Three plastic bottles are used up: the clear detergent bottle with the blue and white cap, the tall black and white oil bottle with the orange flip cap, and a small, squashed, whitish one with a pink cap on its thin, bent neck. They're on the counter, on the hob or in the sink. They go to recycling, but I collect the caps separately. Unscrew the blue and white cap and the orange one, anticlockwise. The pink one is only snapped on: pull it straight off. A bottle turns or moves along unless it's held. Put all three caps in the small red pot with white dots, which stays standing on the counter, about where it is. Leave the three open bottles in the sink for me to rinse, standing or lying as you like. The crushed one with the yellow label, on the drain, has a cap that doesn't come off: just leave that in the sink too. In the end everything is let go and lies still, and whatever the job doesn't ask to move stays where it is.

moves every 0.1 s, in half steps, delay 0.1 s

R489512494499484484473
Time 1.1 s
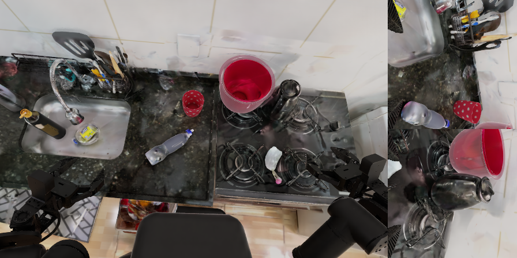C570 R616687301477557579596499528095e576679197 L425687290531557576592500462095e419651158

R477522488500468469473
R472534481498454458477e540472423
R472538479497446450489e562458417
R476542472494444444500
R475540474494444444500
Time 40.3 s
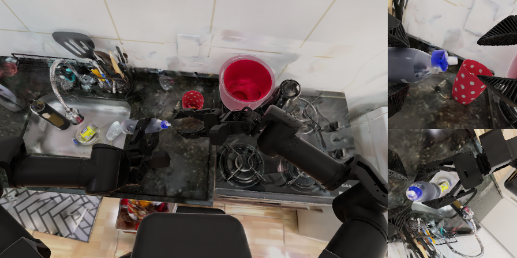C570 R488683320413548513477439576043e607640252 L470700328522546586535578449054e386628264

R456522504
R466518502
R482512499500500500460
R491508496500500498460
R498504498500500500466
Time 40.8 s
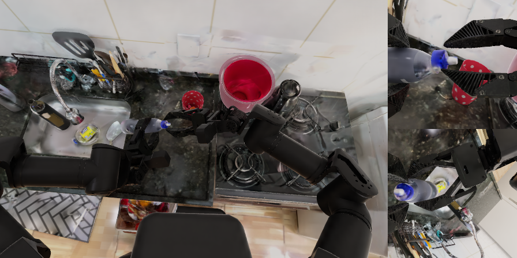C570 R481687321413548511477439576031e601644256 L470700328522546586535578449054e386628264

R498502500500500500472e495508497
R498502500522488498472
R498500500544476496472
R500502500568462491490
R498500500587452488490
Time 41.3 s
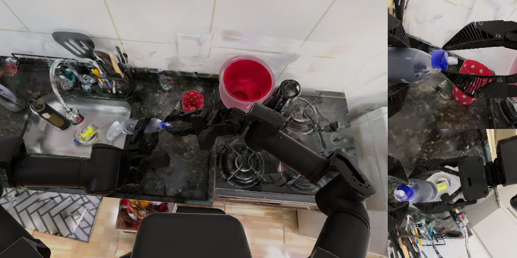C570 R481687321413547511466424555028e600644257 L469700328522546586535578449054e386628264

R498498502591448487490
R499498504593448486490e485494517
R499496504593450488490e491498508
R499492504594450490490
R502490502595448488490
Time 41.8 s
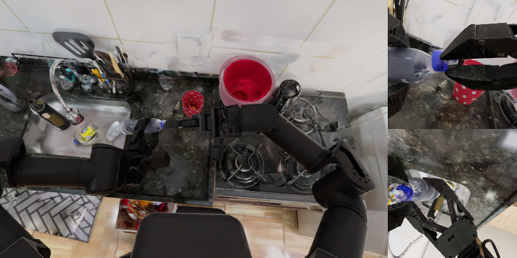C570 R481688321413548511453425453028e598640261 L469701328521546586535579449054e386628264

R502490500597446488490 L506498499
R500490498592450489490 L506498499
R499490496584454490490 L506498497
R507486495544474496490 L506498497
R515482493510494500490
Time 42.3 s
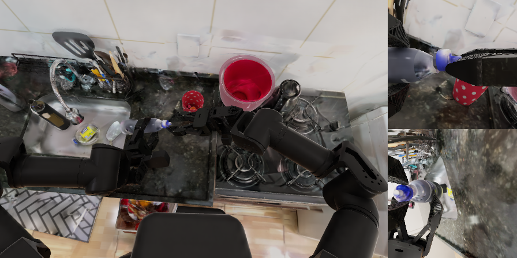C570 R483688321413549511477481404028e602637259 L470700328522546586535578449054e386628264

R529474494
R540468495 L493504503
R527476501 L493502503
R513492504 L494500503
R500496500e499508496 L496500501
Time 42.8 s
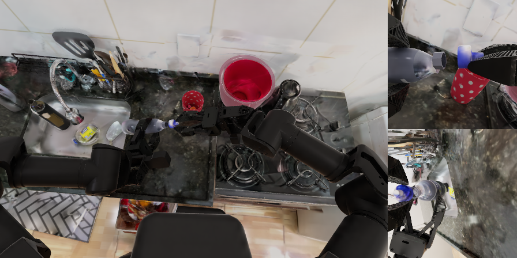C570 R489683320413548511479484404028e607634256 L470700328523546586535578449054e386628264

hold
hold
hold
hold
hold
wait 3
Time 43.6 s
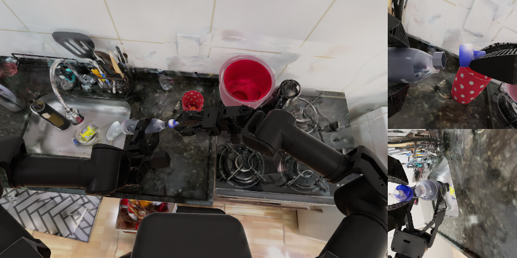C570 R489683320413548511479484404028e607634256 L470700328522546586535578449054e385628263

R519496515488516492490 L471504497503496495490
R538492527475530484490 L442506495506494491490
R545482544469540475490 L403522473513490483490
R547486556465546466490 L386526458522488476490
R539494576473540456490 L368544450518484474490
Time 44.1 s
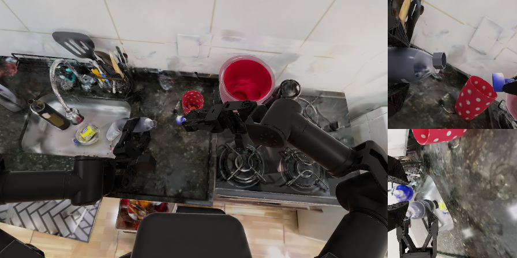C570 R498684325426564519452470417028e604630260 L457698327523532592547579461054e378627252

R537506597480534447490 L367544454518484474490
R524518605491526443490 L368540468517482472490
R518528606501516439490 L367540474515480473490
R509532578502508455490 L371534484513478473490e503528481
R501528559503506473490 L376532489511480471490e506536487
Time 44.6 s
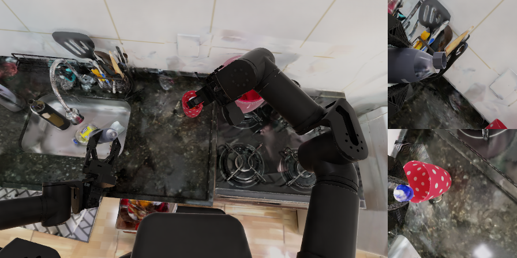C570 R508691348471593524423493437028e577617279 L424705320512509599572568485054e372628238

R506520529500504488490 L379526494511478471490
R501506508 L380526498507478474490
R503496504e502482502 L387520505507478472490
R505498503e504482501 L386516509505478475490
R509498506 L390512513503478473490e509534482
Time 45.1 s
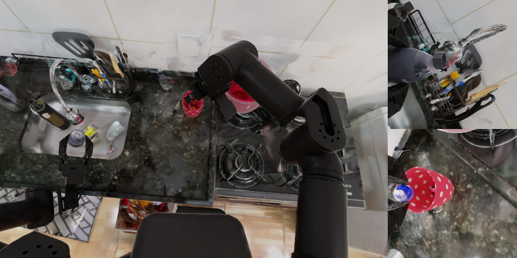C570 R507695353479595525422499438028e566613283 L392709321492499600589546508054e374637237

R505498505 L389510515503476471490e506530478
L380506512500470469490
L385506518498470468490
L393498524498470466490
Re504486499 L397494526495468464490
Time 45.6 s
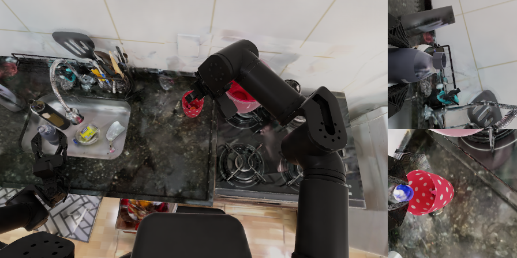C570 R508694354480595525421500438028e566612283 L361711326466505594593519532054e376641235

Re504484499 L428514526496472468490
R507498503 L456538527497476474490
L489558516497488484490e521542502
L504558509e528558497
L497548496
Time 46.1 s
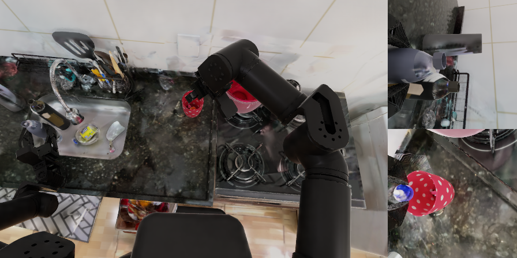C570 R508694354480595525421500438028e566611283 L347720331450518585586501550054e377642236

L499534494
L498512500502500502523
L500504500502502502523
L502500500502502500520
L502504498500500498509
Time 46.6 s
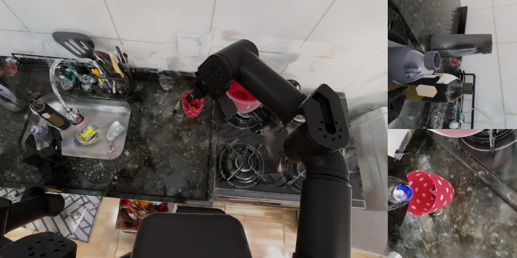C570 R508694354480595525421500438028e566610283 L346725331450517585586501550070e380649236

L504504499
L504504499
hold
hold
hold
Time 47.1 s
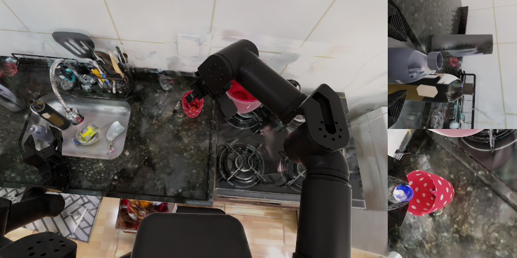C570 R508694354480595525421500438028e566611283 L346725331450517585586501550076e380649235

hold
R496522503 L516494475
R495546505 L529486450
R495564505 L536478430
R493566505 L538470424
R493552503 L534466433
R494540501 L528464442
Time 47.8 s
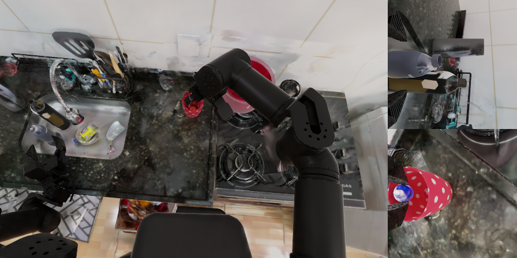C570 R507705356480594526421500438028e563615283 L355719317450517585586500550076e376643232

R498520500500500500514 L514476469
R500508498 L502494489
Le498498488
R500502500500500500494 Le498500488
R506476491500500500493 L495500497
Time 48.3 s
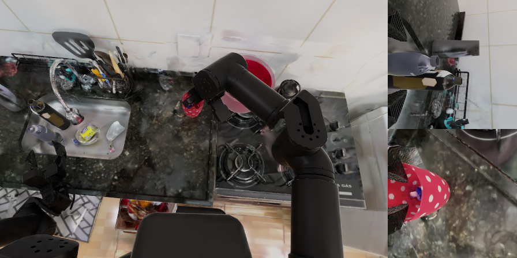C570 R506708356480594526421500438036e562616283 L358715312450517585586500550076e374639229

R513448483500500500494
R517418484
R519406484
R518412486502500500519
R516424489502500500519
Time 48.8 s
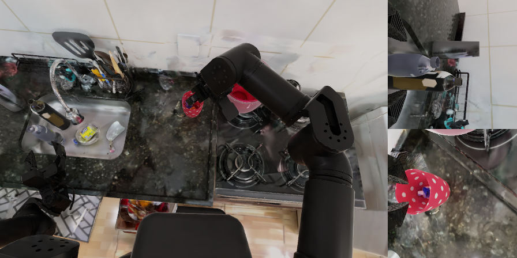C570 R510691350480595525421500438034e570611282 L358715312450517585586500550076e373639229

R507456495502500502515
R502482502502500502506
hold
hold
hold
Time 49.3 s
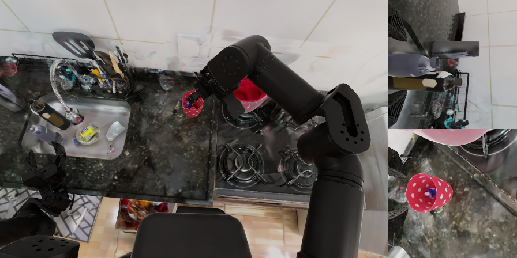C570 R511686350480595526421500438049e573607281 L358715312450517585586500550076e373639228

hold
hold
hold
hold
hold
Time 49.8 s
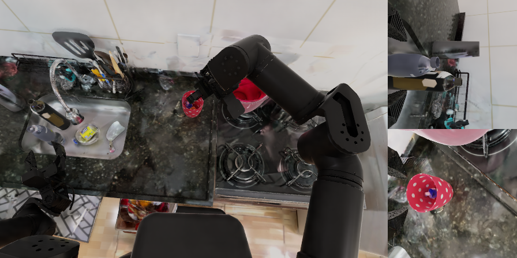C570 R511686350480594526421500438049e573607281 L358715312450517585586500550076e373639228

hold
hold
hold
hold
hold
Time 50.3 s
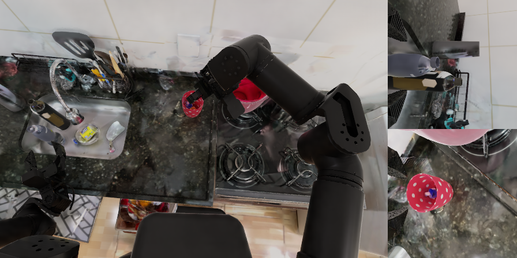C570 R511686350480594526421500438049e573607281 L358715312450517585586500550076e373639228

done
